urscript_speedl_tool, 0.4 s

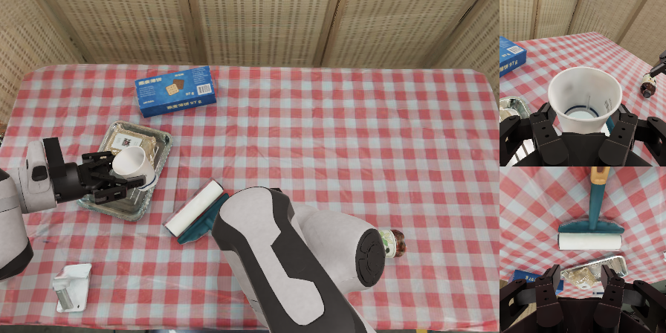R -22 680 159, -52 78 35, -63 -7 -77, 50. L -243 697 254, 85 39 34, 49 -38 -78, 65. Camera 860, 0 94 35, 100 -1 0

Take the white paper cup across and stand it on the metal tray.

speedl(in_tool([-0.006, 0.025, 0.026, 0.07, 0.46, 0.05]), a=5) # right
rq_move(105) # right
speedl(in_tool([-0.061, -0.067, -0.063, -0.02, -0.17, 0.42]), a=5) # left
rq_move(60) # left
